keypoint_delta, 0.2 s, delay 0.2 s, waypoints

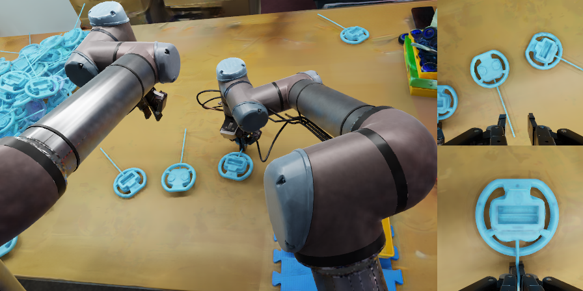R -56 822 647, -1 100 0, -93 0 37, 4. L -293 632 644, 0 100 0, -93 0 37, 30. Camera 839, -13 77 62, 99 16 0

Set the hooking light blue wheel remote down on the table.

R500498500531500489472500512 L500500499500501502500501501
